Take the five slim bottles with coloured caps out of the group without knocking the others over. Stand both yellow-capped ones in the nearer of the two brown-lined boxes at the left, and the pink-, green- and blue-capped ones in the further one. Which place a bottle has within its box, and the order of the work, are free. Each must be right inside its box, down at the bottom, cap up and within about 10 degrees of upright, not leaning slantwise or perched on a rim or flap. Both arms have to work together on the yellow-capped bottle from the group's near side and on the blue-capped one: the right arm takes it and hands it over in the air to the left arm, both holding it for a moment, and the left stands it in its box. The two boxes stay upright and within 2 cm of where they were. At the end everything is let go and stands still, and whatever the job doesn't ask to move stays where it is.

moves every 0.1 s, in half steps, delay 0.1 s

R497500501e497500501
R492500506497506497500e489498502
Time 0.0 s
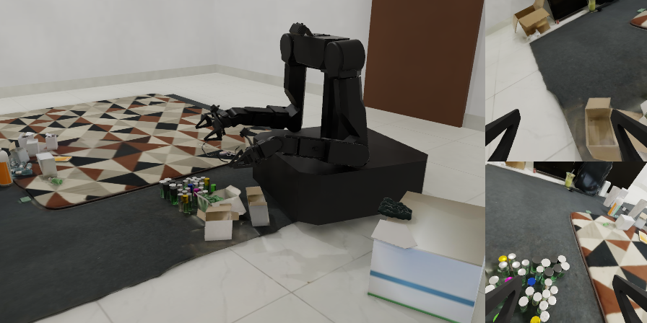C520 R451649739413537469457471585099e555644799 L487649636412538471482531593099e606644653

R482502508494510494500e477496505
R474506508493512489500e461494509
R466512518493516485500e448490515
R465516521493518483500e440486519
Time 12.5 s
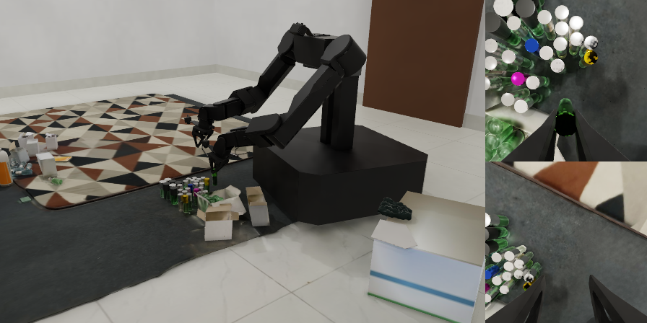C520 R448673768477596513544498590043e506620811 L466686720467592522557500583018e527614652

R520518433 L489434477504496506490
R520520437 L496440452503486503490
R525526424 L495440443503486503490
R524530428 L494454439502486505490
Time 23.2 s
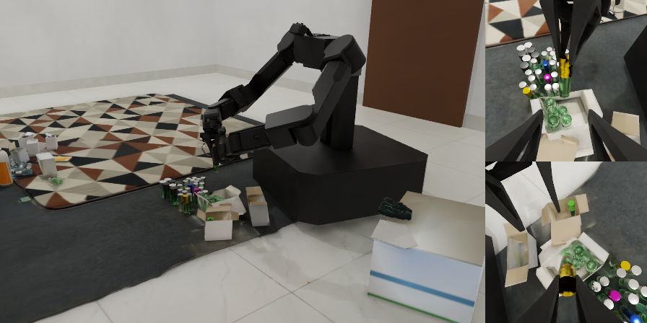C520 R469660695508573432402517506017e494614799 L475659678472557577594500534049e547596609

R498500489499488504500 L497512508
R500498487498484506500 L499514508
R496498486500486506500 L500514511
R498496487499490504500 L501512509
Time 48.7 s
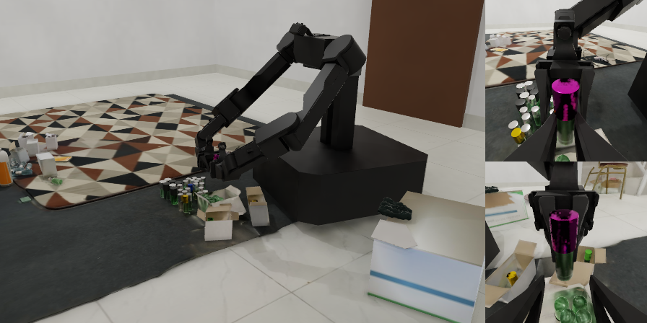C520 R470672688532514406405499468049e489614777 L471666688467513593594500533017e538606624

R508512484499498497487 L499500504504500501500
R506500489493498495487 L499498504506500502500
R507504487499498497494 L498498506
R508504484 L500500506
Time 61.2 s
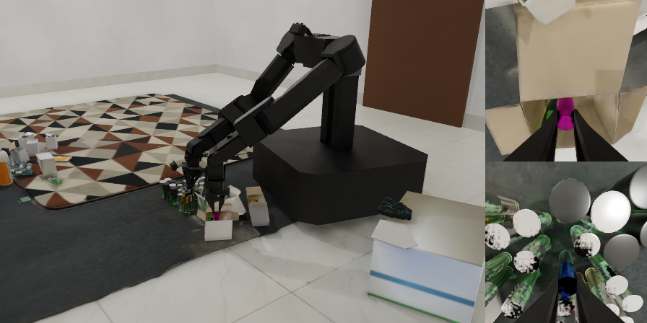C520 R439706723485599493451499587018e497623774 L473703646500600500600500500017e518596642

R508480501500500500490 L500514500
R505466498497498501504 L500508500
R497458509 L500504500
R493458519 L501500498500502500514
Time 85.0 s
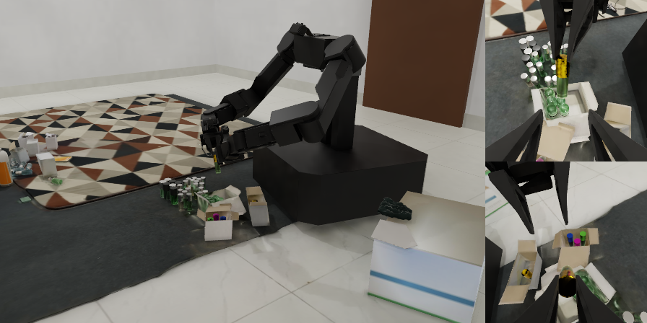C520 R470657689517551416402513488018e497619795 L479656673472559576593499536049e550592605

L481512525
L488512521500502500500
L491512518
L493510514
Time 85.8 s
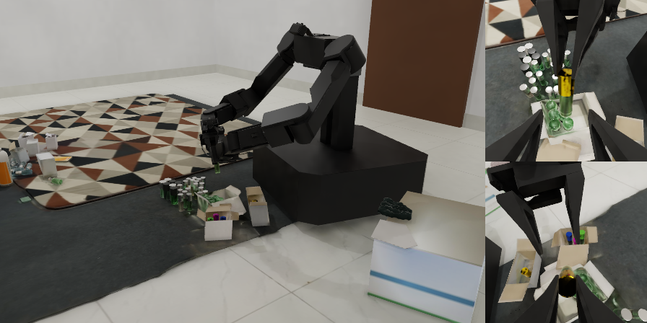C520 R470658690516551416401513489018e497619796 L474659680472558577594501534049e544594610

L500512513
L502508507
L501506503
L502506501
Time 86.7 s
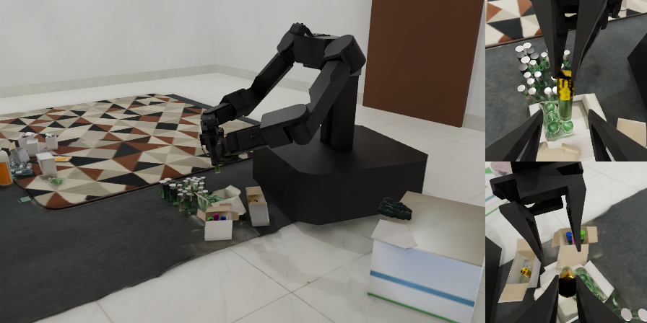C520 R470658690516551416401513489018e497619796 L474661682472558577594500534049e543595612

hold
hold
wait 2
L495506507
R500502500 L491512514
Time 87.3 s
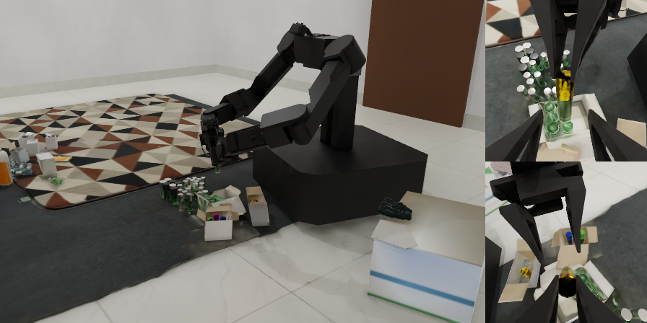C520 R470658690516551416401513489018e497619796 L473661682472558576594500534049e543596612

L487520529
L487524538
L491520531500502500486
L495512520500502500487
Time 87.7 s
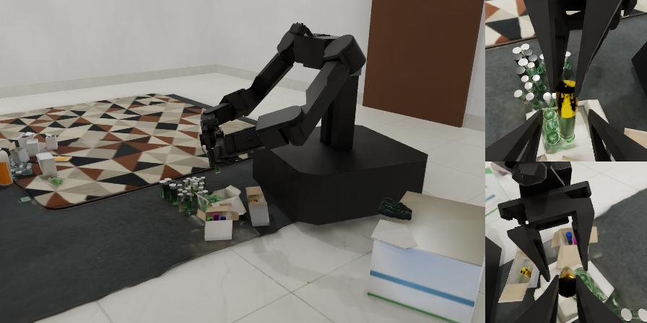C520 R470657690516551416401513489018e497619796 L471665688473558577594501533045e539598616

R497498501 L495504502500498500469
R496496501 L499502497500498500476
R496496501496500501521 L501498498504500501488
R496494501492500504521 L499496496508500503494
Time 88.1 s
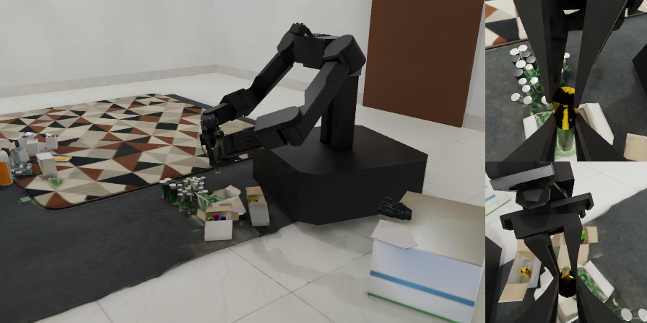C520 R470657690517550415402513488021e497619796 L471666690473557577594501533017e538599618

R494496498487496506512 L496498492516498503494
R495494496479494505500 L495500490521498506494
R493532502476492502512 L496506488524496509504
R497556501473486503512 L494502492530496511500
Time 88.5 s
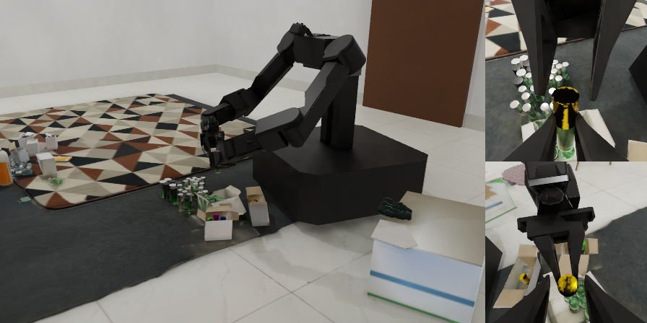C520 R471656690520539410402506481040e497619795 L471666689471545584595501532017e539601618

R496548494488494498507 L494500494520496505500
R502536477491494495500 L492502493512496502500
R506530470482488496500 L492492497517498506500
R505540474489490496500 L494498498515498505500
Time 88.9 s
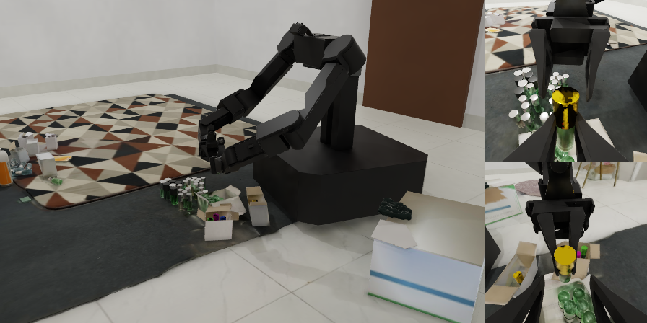C520 R470664691526526407404501474049e495618791 L471666689468530590594500533017e539603620

R503538480492492497500 L499502497511498504500
R503528484495494496500 L499502497508500503500
R504522478497498497500 L496498499508500503500
R507514475494498498500 L496496501508498503500
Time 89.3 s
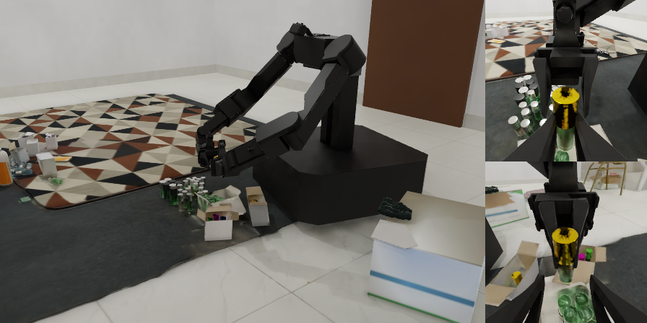C520 R470670690531519407405501469049e491617782 L471666688467522592594500534017e539605622

R511514474494496498500 L498498499509500503500
R509512474494496498500 L500500500509500503500
R509510476494498498500 L496502499506498502500
R507510479496498499500
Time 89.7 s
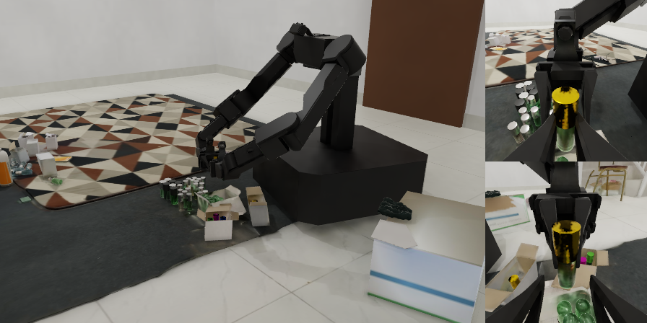C520 R471672687532513406405501468049e491617777 L471665689467514593594500533017e538606624

R509504482494498498487 L497498501506500502500
R506500483494498500487 L497494503509500503500
R506498483496496501493 L497500503
R506500483
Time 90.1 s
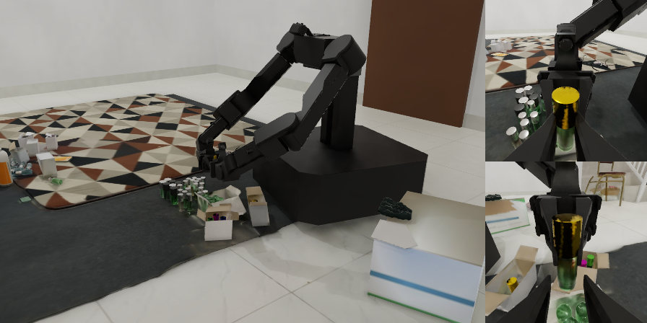C520 R471673687532509406405500468035e491617775 L471665689467510594594500533017e537606625

R504498482
R506498483
R506498483
R507498487
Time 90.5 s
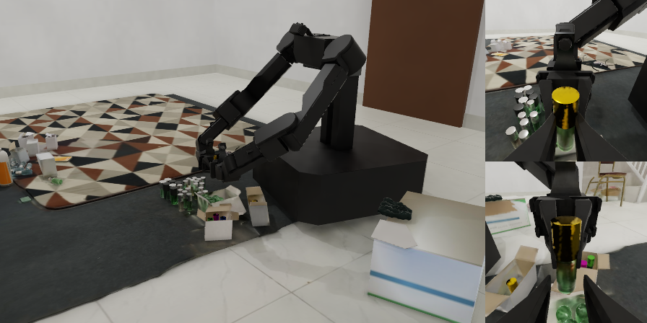C520 R472673686533509406406500467035e490616774 L471665689467510594594500533017e537606625

R502500494
hold
hold
hold
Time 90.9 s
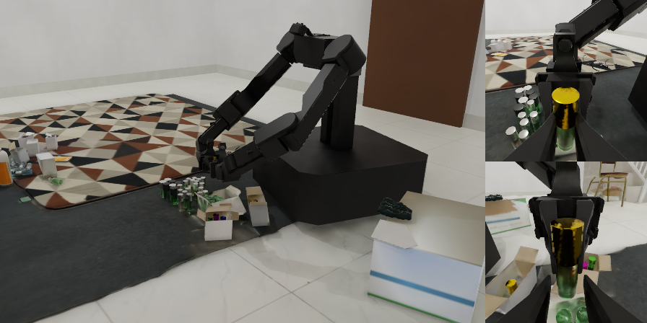C520 R472673685533509406406500467035e490616773 L471665689467510594594500533017e537606625

hold
hold
hold
hold
R500500500500500500475
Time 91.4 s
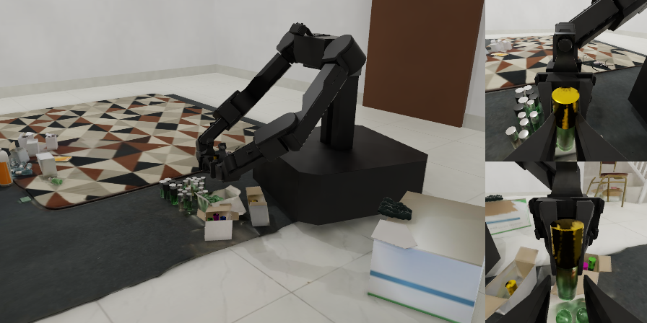C520 R472673685533509406406500466035e490616772 L471665689467510594594500533017e537606625

R500500500500500500475
R500500500500500500489
R500500500500500500494
R500500500500500500494
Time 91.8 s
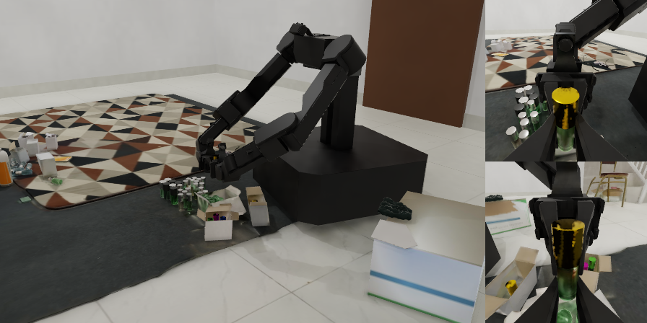C520 R472673685533509406406500466017e490616772 L471665689467510594594500534017e537606625

R500500500500500500494
R500500500502500501504 L500498500496500501533
R499500502504500501500 L500498500492500499533
R499496502508500503500 L501490503487500495521
R499494504511500504500 L503490499479502493500
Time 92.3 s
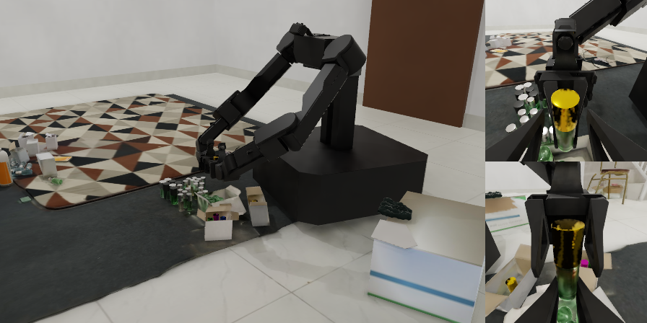C520 R472674685534513407406501466017e490616773 L471667690467515593594499534047e537606624

R497490509513502507500 L502480494473502492500
R491496520519502507500 L496470494467502492500
R496498524517502506500 L496456499468504495500
R496498518517502506500 L496458499468504495500
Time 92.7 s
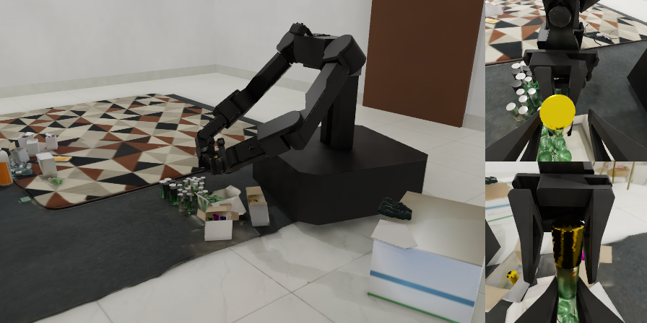C520 R472674684533526409406500466017e490616776 L472667688469540586594498535049e540603619

R500498517517500506500 L501464498470504494500
R496496518514502507500 L501468496470502494500
R498496516509502503500 L501474498480504497500
R500498519511500504500 L504478499478504496500
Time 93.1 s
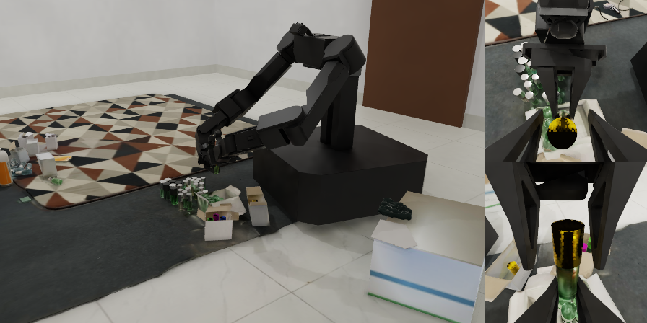C520 R472673685532538413406500466017e491616780 L471662687473560575594500534049e540597615

R498502518519502507500 L505488491467502490500
R495496520519502507500 L507482498467504490500
R498496518517500506500 L499484496467504492500
R498498518515502505500 L504488501473506492500
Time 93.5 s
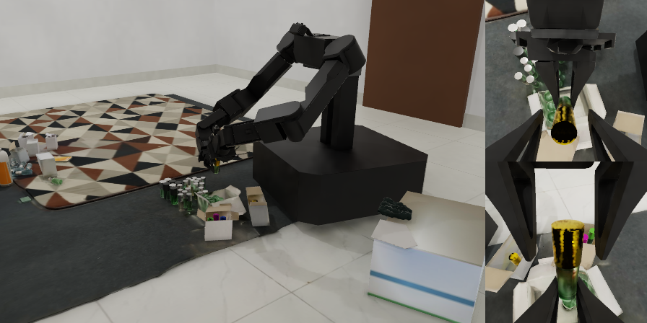C520 R471673686530550419406500466017e491616782 L472663684478577560593499535049e538593615

R496496518511502504500 L502492505477504494500
R498498518508500503500 L502490511484504497487
R498500518506502502500 L502488513490504499487
R496500518 L500490506494504500494
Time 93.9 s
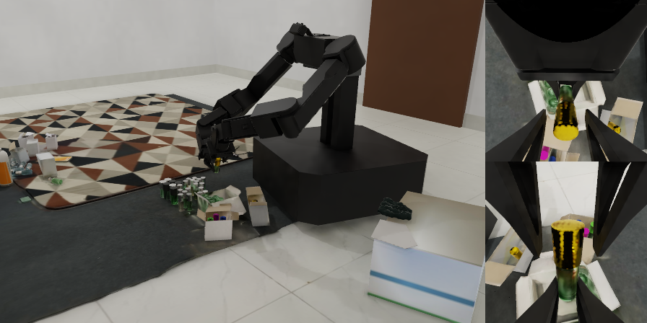C520 R472673686529557423406500465017e491617782 L473663683482586548594500535039e535590615

R497500516 L499490508
R498504516 L500492506
R496504518 L501492504
R497504514 L499492504
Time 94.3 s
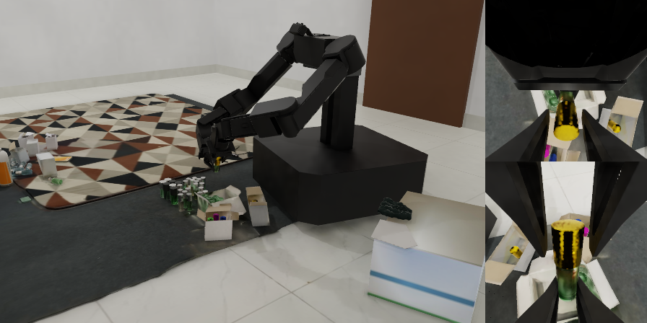C520 R471673688528557423406500466017e491617783 L473662683483587546594500535035e534590616

R498502506 L499492504
L499496504
L503500503
hold
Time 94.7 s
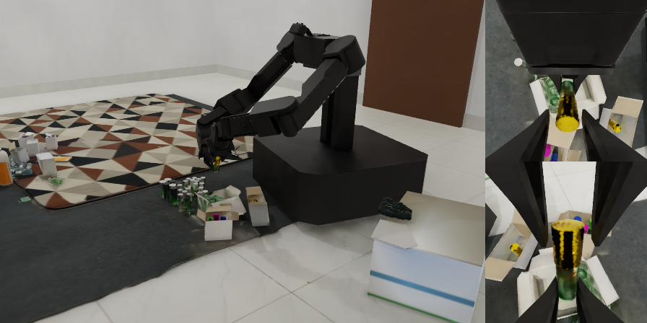C520 R471673688527558423406500467017e492617784 L472662684483587546594501534035e534589616

hold
hold
hold
L500500500500500500475
L500500500500500500475
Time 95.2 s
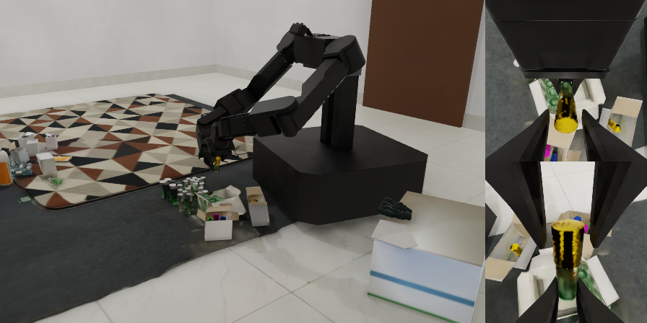C520 R471673688527558423406500467017e492617784 L473661684483587546594501534023e534589616

L500500500500500500488
L500500500500500500494
L500500500500500500494
L500500500500498500494
L500500500500500500504
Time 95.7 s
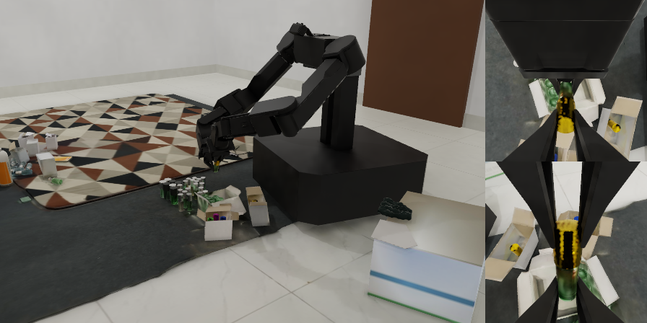C520 R471673688527558423406500467017e492617784 L473661684483587546594501534017e534589616

hold
R497492509500500500533 L502508488
R493486519500500500533 L507516479
R483478543502500501521 L528524463491500497500
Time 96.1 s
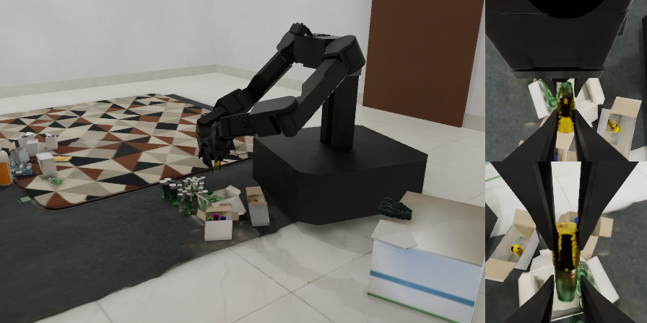C520 R471672689528557423406500467037e492616785 L473661684483587547595501532017e534589615

R477472560 L549526452483502494500
R478480545 L543520462489502496500
R478486545 L550512480487504495500
R481486553 L562512482479506493500
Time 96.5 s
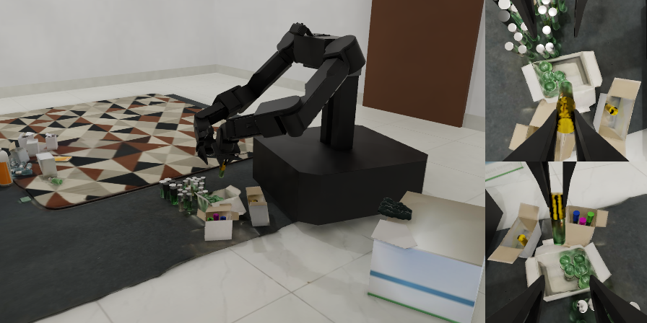C520 R468669699528558423406502467048e491614793 L479664677485591538595502532017e538588612

R468488571 L577508493481512493500
R471494551 L551506488489506496500
R472490543 L551506488487506495500
R474486550 L559510483479506493500
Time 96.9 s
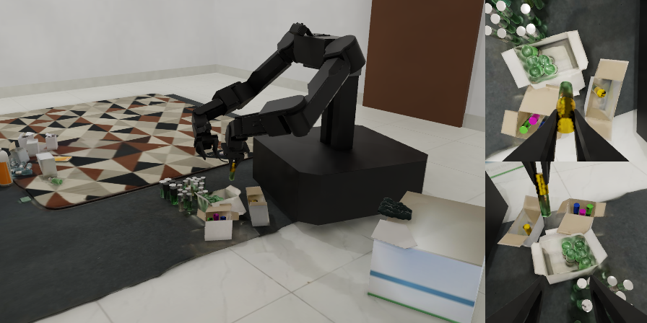C520 R465667709528557423406502467048e491610800 L489665674490596527596503526017e541587609

R463490574 L574508482479508493500
R470496555 L551506488489506496500
R474498548503500503511 L552510491489506494500
R475498557502498501511 L560516481481506493500
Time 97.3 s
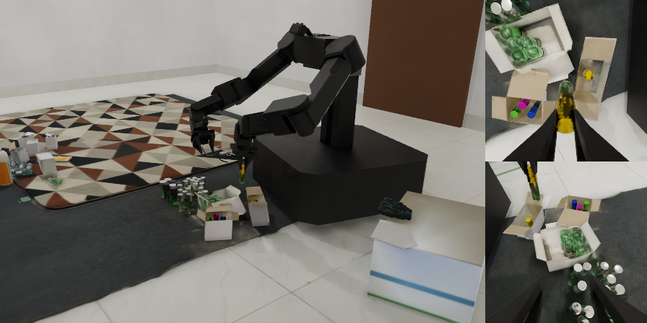C520 R461664719528556422406500466051e491606806 L499666671494599514598503522017e543587607

R464496578504502501506 L575518480479508493500
R468500561506504502500 L555514490487506493500
R474502554506504500500 L534526499496504494500
R477498558e486458516 L521540495495502496500
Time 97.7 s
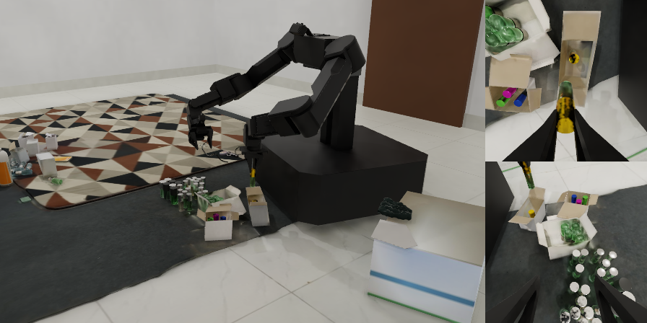C520 R457663730528556422406500466059e490601811 L508668668498600502598502517017e545587606

R465498579506502502500e483448524 L526552492493500495500
R468502565509502503500 L520540492495498496500
R474502554506504500500 L508528496
R477498558 L498524495
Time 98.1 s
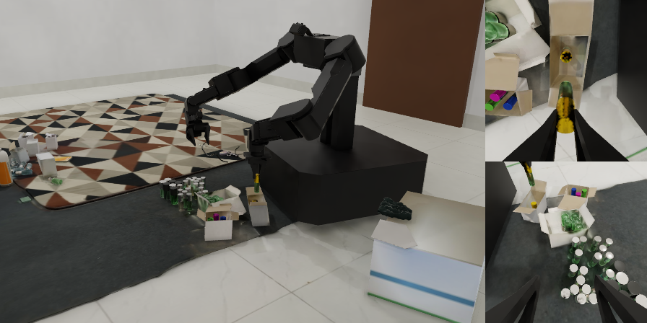C520 R453662741529555422406500466059e488593815 L512674668499600500599501515017e546590607

R465496575506502502500 L500528494
R467498563506504502500 L505526493
R477500547506504502500 L505524493
R484502539 L504522495
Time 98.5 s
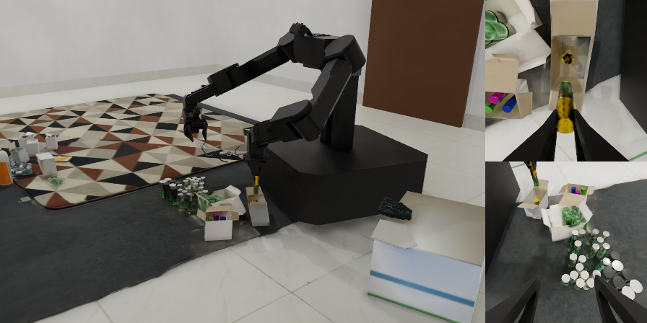C520 R449661751528556422406500466059e487589816 L512676668499600500599501516017e546591607

R481498542 L504522495
R478498539 L504520495
R482500532 L504518495
R486502527 L504516495
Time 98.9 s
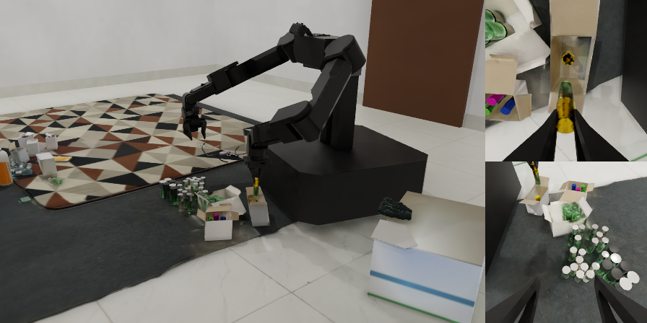C520 R447660756528556422406500466059e486587816 L512678668499600500599501516017e545592608

R487500525e491482497 L504518495
R484498526e491482497 L504522495
R484498526 L504522495
R486500527 L504522495
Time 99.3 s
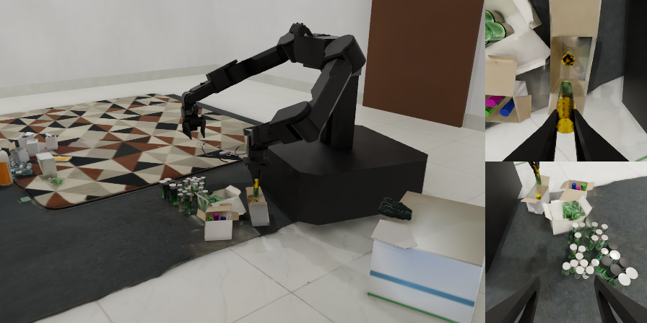C520 R446660759528556422406500466059e485585816 L512679668499600500599501516017e545593608

R490502522 L502518494
R488500517 L504514495
R490500511 L504512495
R490500509 L504512495
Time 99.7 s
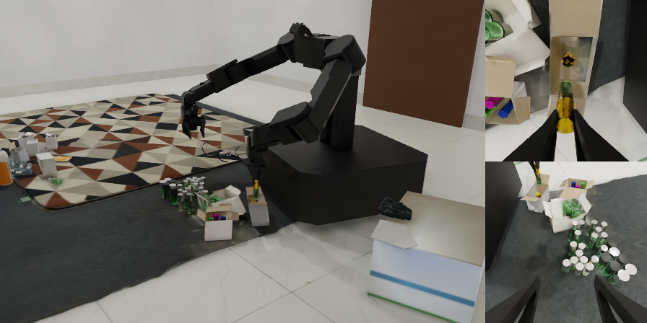C520 R446660761528556422406500466059e485585816 L512680668499600500599501516017e545593609

R491498507 L504512495
R490500509 L504512495
R494500506 L503508497
R499500504 L501504498
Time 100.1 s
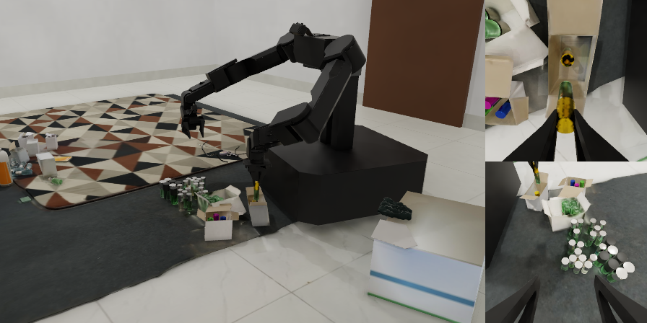C520 R445660762527557423406500467059e485584816 L512681667499600499599501517017e545594609

hold
hold
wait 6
L499512497498500499500
L497524497494498500500
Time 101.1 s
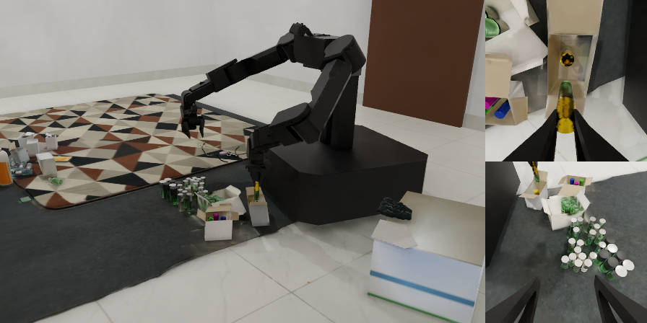C520 R445660762527558423406500467059e485584816 L512682667499600499599501517017e545594609

L499538496494498500500
L501544498494500498500
L502546494
L498546495
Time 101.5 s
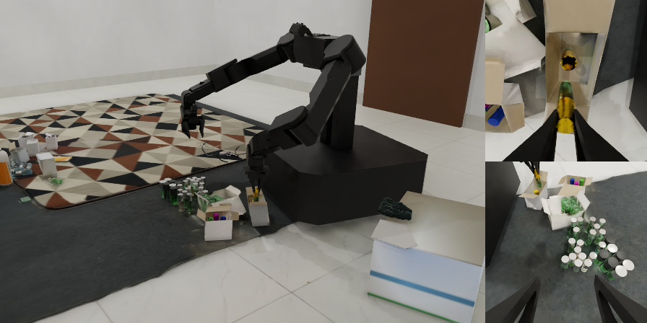C520 R445660762527558423406500467059e485584816 L512689667500600495599501517017e544598613

L500546494
L503546492
L502544494
L501544496
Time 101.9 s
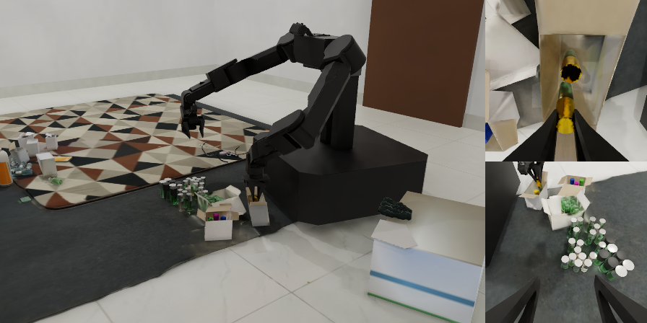C520 R445660762527558423406500467059e485584816 L511698667500600495599501517017e543602616

L501536496
L503528497
L501518498
L498514499
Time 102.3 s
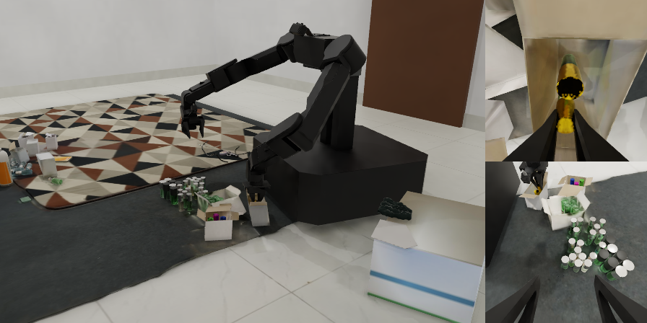C520 R445660762527558423406500467059e485584816 L512705667500600495599501517017e542605619

L500508500502500501500
L500502500
L501500496500500500514
L501500496500500500511
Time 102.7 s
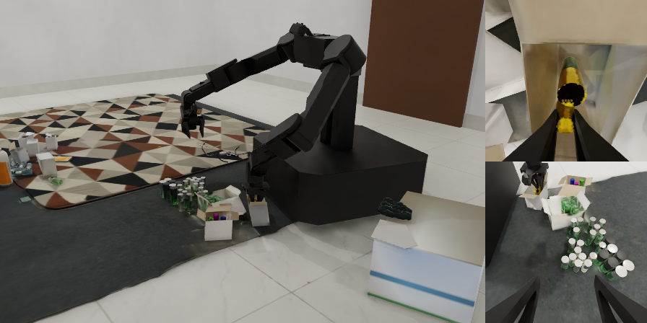C520 R445660762527558423406500467059e485584816 L511706667500600495599501517019e542606620

L501500496500500500506
L501500496
L501500496
hold
L493492489497498501500
L487484483
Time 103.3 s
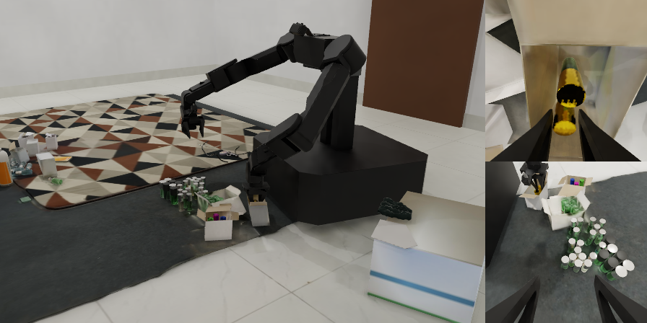C520 R445660762527558423406500467059e485584816 L511706667500600496599501517028e542606620

L486472491
L487464493
L487450502
L487444512505500504500
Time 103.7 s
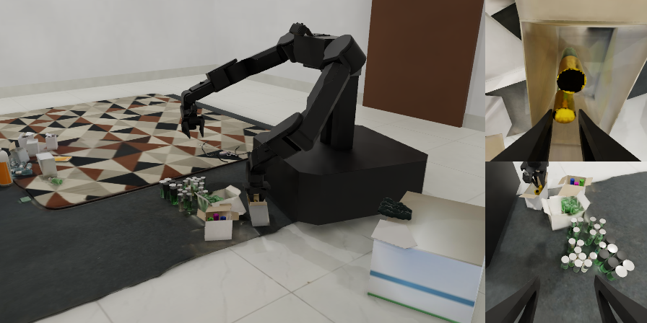C520 R445660762527558423406500467059e485584816 L512704665501600493598500518028e542604618

L486424514507502505500
L488410510504502506500
L490392499504502506500
L499384491505502504500
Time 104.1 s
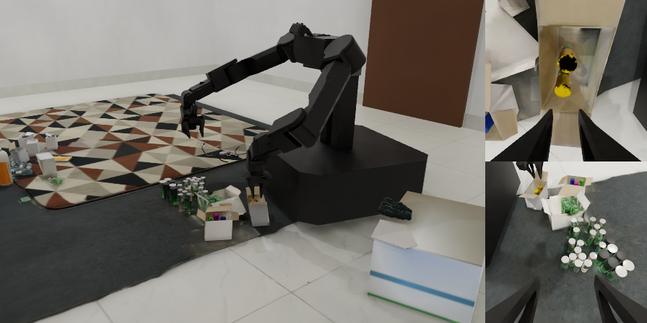C520 R445660762527558423406500467059e485584816 L513691665502600494598500518028e544598613

L503412467504504506532
L511444451504504506532
L518464436501500503518
L509472463
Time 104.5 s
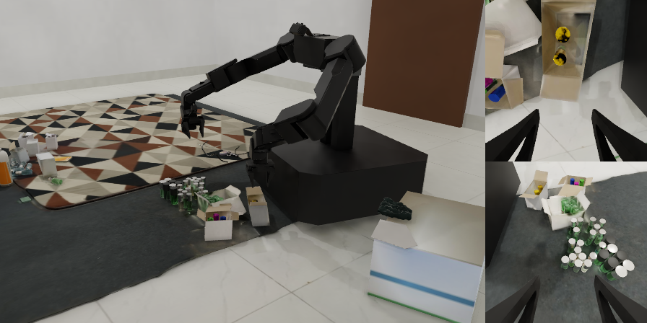C520 R445660762527558423406500467059e485584816 L516679657501600495599500517058e550589604

L503474461
L512478453
L516476438
L511480446
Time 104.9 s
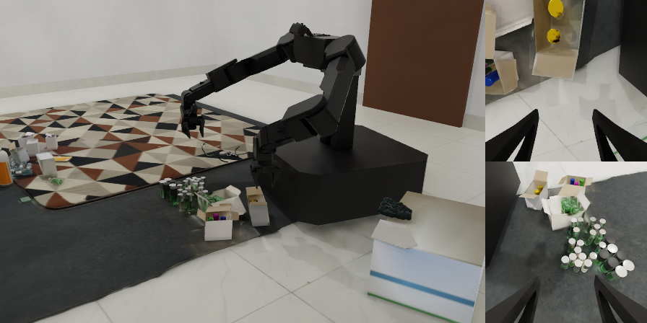C520 R445660762527558423406500467059e485584816 L520676648501600496599500517059e556585599

L505480468
L505480474
L503480473
L503482469
